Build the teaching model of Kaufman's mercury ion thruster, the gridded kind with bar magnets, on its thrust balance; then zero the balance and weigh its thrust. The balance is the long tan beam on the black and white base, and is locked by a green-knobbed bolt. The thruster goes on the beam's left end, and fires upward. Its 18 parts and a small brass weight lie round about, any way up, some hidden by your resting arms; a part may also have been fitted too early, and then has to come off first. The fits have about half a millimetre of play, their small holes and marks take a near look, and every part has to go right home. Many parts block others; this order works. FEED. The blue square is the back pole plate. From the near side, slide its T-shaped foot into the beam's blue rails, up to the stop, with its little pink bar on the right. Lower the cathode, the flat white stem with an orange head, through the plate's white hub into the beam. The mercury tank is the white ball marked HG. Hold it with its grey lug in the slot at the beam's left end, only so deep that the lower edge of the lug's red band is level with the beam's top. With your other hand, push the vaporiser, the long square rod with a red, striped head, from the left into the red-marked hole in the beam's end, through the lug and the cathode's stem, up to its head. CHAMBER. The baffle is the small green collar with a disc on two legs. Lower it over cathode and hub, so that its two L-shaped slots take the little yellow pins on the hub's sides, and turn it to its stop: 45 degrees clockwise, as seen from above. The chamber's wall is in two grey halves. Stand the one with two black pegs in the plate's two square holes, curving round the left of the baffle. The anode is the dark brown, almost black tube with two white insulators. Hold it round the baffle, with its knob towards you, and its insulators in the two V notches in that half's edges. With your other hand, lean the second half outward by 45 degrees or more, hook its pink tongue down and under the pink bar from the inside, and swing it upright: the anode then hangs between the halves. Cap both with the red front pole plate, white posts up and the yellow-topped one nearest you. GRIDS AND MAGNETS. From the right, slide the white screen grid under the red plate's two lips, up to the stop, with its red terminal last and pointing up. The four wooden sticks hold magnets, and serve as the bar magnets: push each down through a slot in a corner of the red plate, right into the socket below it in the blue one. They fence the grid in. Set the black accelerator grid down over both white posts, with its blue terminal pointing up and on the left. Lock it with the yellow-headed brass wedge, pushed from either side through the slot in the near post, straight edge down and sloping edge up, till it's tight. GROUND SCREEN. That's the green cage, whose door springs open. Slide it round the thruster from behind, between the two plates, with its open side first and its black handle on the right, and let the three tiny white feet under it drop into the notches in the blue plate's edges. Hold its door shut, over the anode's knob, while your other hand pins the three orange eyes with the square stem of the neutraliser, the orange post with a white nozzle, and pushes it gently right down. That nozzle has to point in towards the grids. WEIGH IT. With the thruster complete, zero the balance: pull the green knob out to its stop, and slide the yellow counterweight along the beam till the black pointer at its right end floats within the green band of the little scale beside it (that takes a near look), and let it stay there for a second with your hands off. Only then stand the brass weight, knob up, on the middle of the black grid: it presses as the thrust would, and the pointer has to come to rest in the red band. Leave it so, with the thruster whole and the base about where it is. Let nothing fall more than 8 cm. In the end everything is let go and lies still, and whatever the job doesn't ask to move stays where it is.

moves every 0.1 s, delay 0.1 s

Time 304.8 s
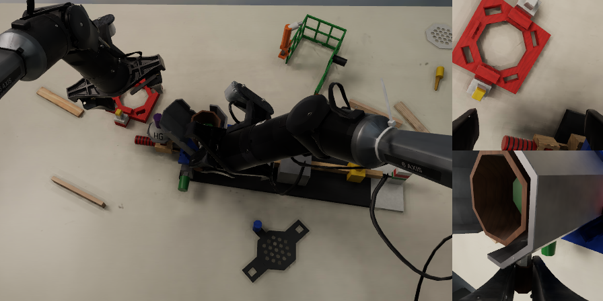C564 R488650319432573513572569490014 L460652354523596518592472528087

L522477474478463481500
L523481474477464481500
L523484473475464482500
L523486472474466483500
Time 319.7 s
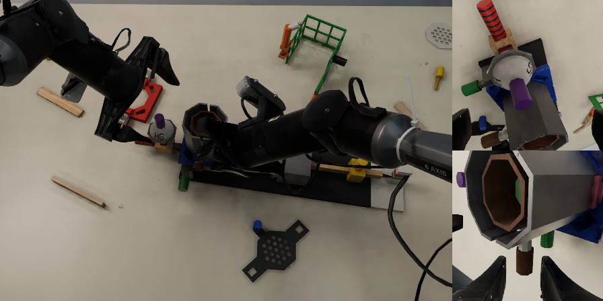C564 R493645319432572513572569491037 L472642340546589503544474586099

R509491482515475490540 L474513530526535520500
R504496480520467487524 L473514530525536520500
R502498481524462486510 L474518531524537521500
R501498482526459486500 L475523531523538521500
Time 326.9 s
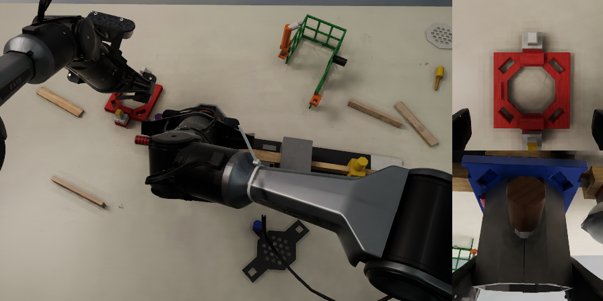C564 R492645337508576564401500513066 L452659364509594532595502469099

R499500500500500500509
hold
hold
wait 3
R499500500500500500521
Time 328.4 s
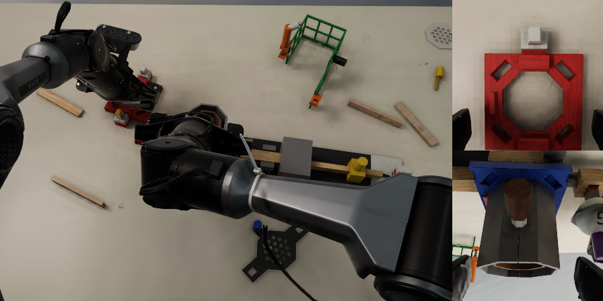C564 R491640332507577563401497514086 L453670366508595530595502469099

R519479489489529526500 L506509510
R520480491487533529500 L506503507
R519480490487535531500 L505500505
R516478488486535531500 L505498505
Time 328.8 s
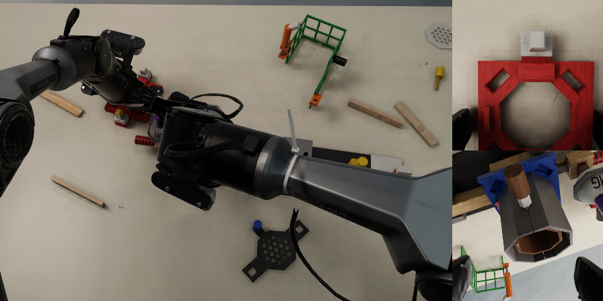C564 R496634329503585552414476544086 L453674368508595531595503469099

R514477487486535532500 L505498504
R512476485484535531500 L505498504502501499460
R510475484484535531500 L505498504502501499460
R508472483483534531500 L504499503502501499460
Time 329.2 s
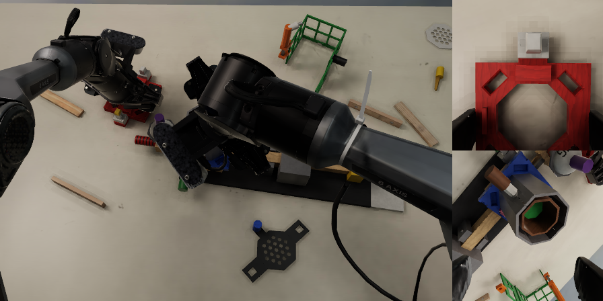C564 R501627327490591540449461577086 L453674368508595531595503469088

R506470483483534531500 L503499503501500499460
R505472483481533530500 L503499502501500499460
R505475483480533529500
R508488484476533525500
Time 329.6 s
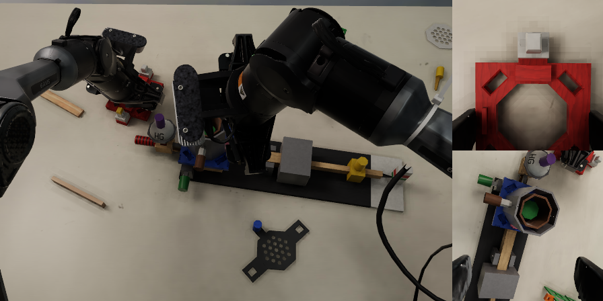C564 R503618323474592530495468595086 L454674369509594533595502469088

R510499486474533522500
R511509488471534520500
R510512490470534519500
R509510492471534519500
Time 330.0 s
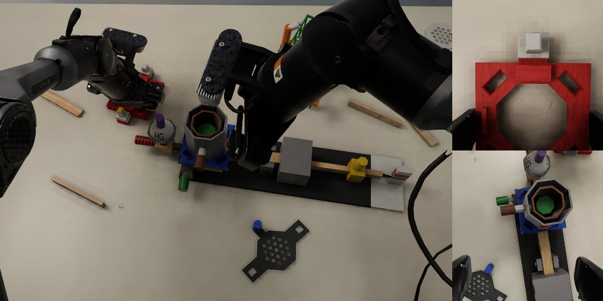C564 R507620319462591516536499593086 L455673369509594533595502469088

R507507494472534519500
R506503497472535519500
R505501500473536519500
R505498503473536519500
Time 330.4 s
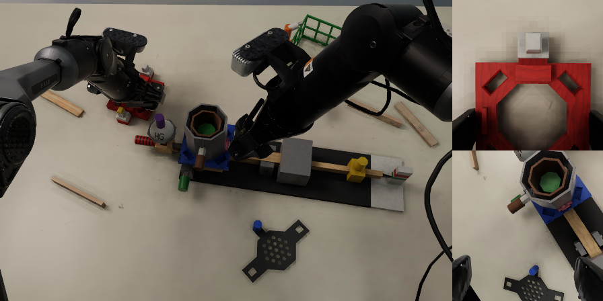C564 R510624317451587503566534567086 L455673369509594533595502469088

R505496505474536519500
R506493508474535519500
R507492510474535520500
R509490513474536520500
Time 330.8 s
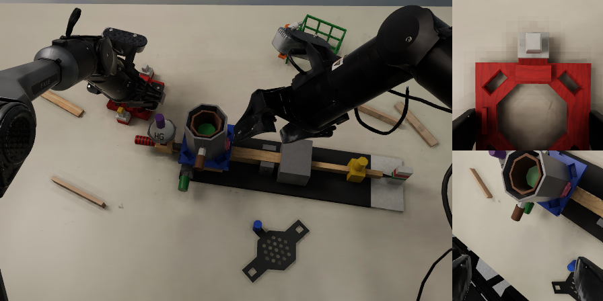C564 R513625319438578500577561521086 L455673369509594533595502469088

R510489514474536520500
R511490515474536520500
R512490514474535520500
R512494511473535518500
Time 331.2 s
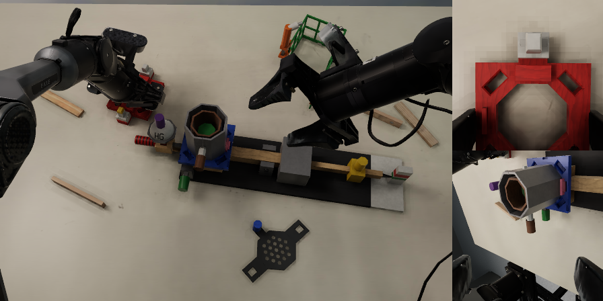C564 R516623324426567506563573471086 L455673369509594533595502469088

R512496507471534516500
R511499504469534515500
R512501502468533515500
R512503501469532515500
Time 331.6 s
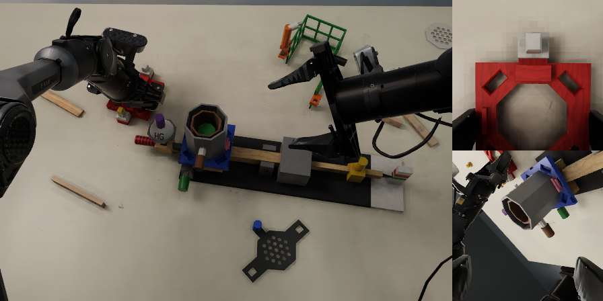C564 R520624327421559515533562429086 L455673369509594533595502469088

R513503501470531515500
R510502501476526512500
R508500501481521510500
R505498501490513507500
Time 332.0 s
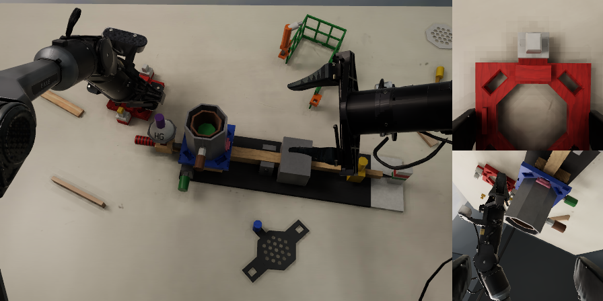C564 R523626327420556522501537407086 L455673369509594533595502469088

R503496501495507504500
R501496500499503503500
R500495500500502502500
R500495500
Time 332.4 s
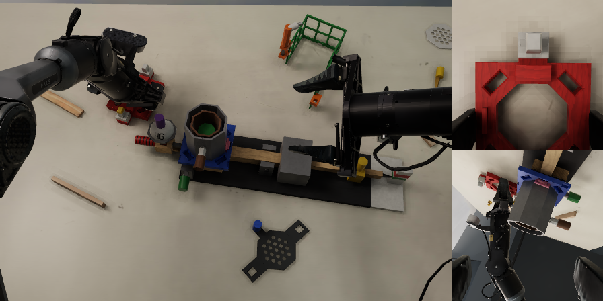C564 R524626327420556523494531405086 L455673369509594533595502469088

R500496500
R500497500
hold
hold
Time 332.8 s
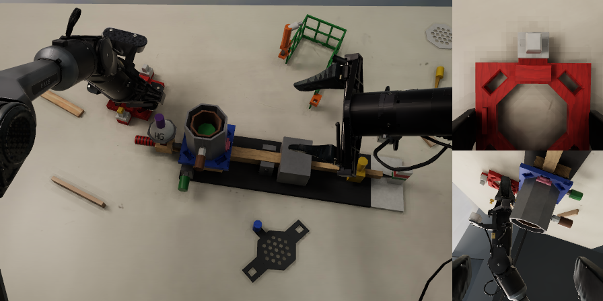C564 R524625327420554524492531405086 L455673369509594533595502469088

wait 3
L500495500
L500489500
L500479499
L501468500
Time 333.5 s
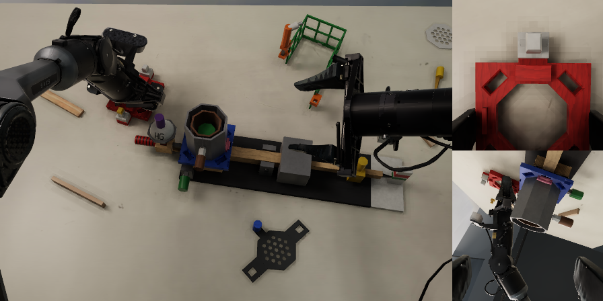C564 R524625327420554525492531405086 L455673368509594532595502469088

L508457500
L514451499501499499490
L524446494501498497490
L532443489501497496490
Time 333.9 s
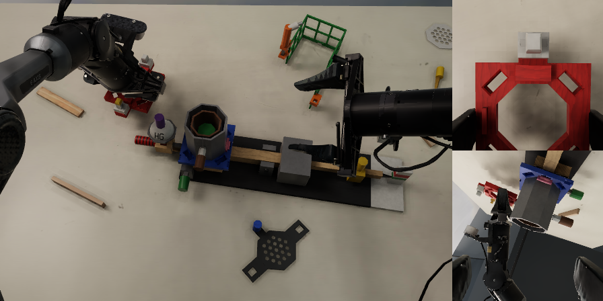C564 R524625327420554525492531405086 L457662367510595531595501469088

L535441483500496496490
L535440480500496496490
L533442476500496496490
L531444472500495496490
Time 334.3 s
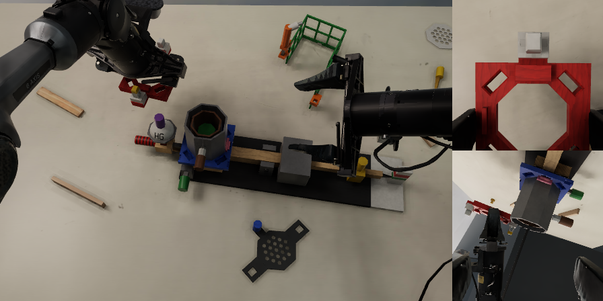C564 R524625327420554525492531405086 L469645362513594530596496472088

L532455466500494496490
L534464461499493495490
L535477456499492495490
L534489452498492494490
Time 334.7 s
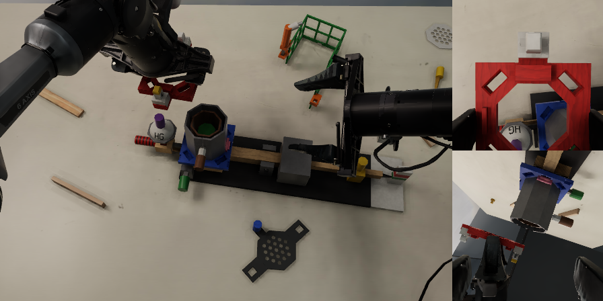C564 R524625327420554525492531405086 L480631350516594531597491477088

L527499458498493495490
L521504469499494496490
L514509485501496497490
L509512495502497498490
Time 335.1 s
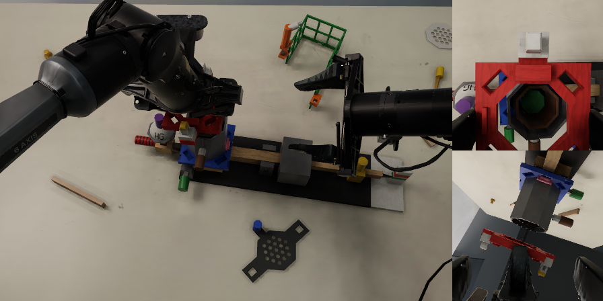C564 R524625327420554525492531405086 L489632336518595528598486484088

L505510501503498498490
L504507503503499499490
L503503504
L503499504
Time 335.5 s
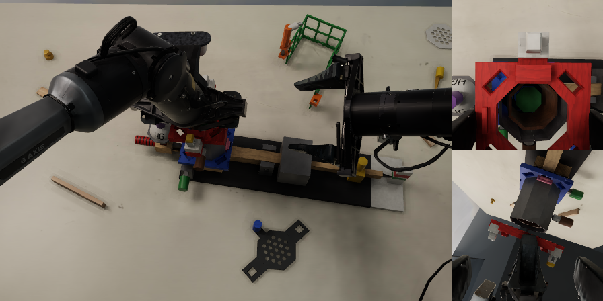C564 R524625327420554525492531405086 L491637335518594528598485486088

L502498503
L502498503
L502498503
L502498503
L502498503
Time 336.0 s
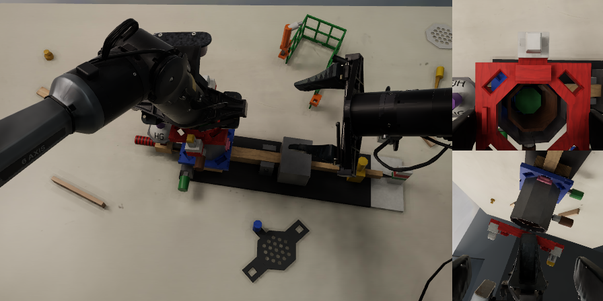C564 R524625327420554525492531405086 L491637335518594529598485486088

L502498502
L501498502
L501499502
L501499502
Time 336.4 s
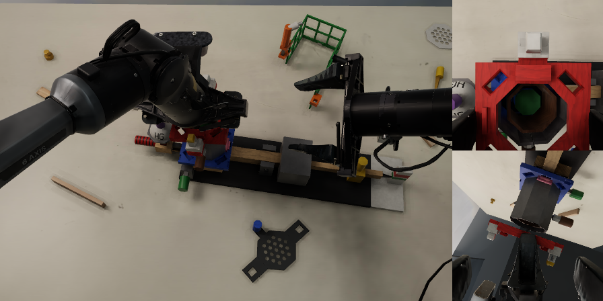C564 R524625327420554525492531405086 L491637335518594530598486486088

hold
hold
hold
hold
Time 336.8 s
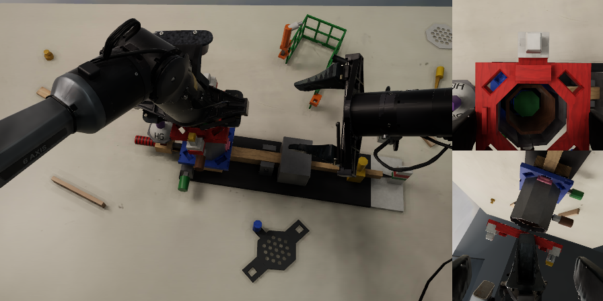C564 R524625327420554525492531405086 L491637336518594530598485486088

L500501500
L500503500
L500504500
L499505499
L499506499
L498507498
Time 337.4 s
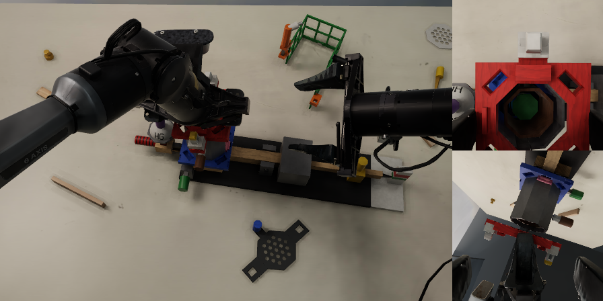C564 R524625327420554525492531405086 L492637336519593531598485486088

L498507497
L498506497
L498505497
L498505497
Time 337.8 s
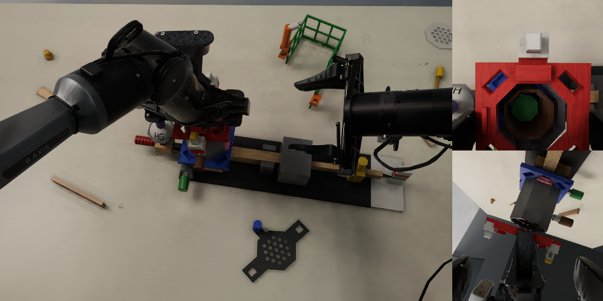C564 R524625327420554525492531405086 L492637336519593531598485486088

L498505497
L498504498
L499502499
hold
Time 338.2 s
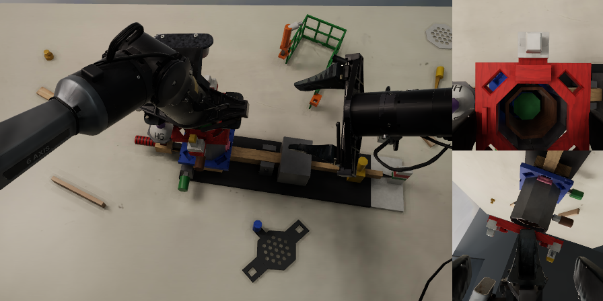C564 R524625327420554525492531405086 L491638336518593530598485486088

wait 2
L499501499
hold
L500501499
L500501499
L501500500
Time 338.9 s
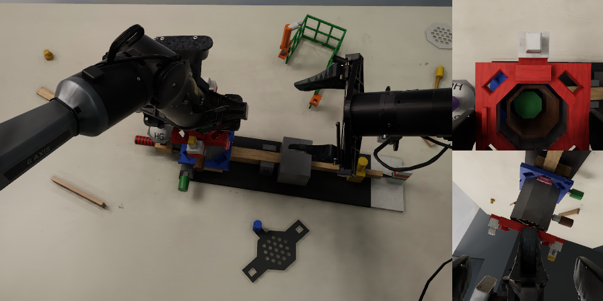C564 R524625327420554525492531405086 L491639335518594530598486486088

L502499500
L502499499
L503499499
L503499499
L503499499
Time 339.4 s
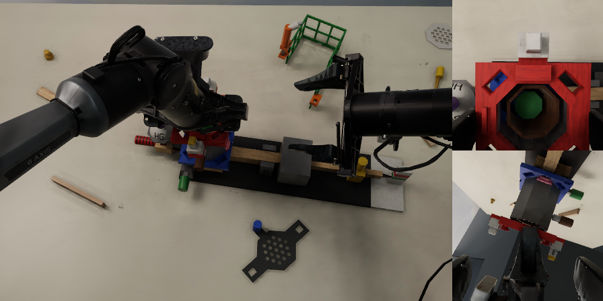C564 R524625327420554525492531405086 L491639335518594530598486486088

L502499499
L502499500
L502499499
L502499500
hold
L502498500
L501497500
L501498501
L501498501
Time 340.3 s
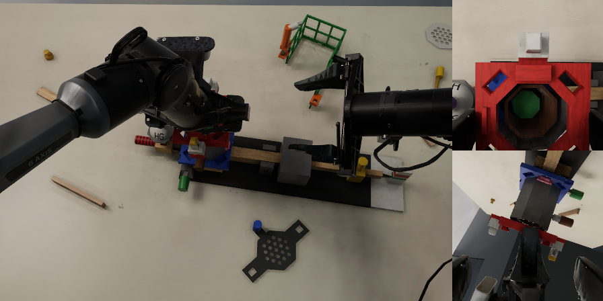C564 R524625327420554525492531405086 L492639335518594530598486485088

L501498501
L500498501
L499498501
L499498501
hold
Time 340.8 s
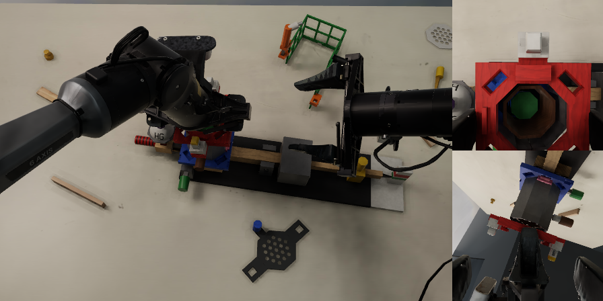C564 R524625327420554525492531405086 L492639335518593531598486485088

hold
hold
hold
hold
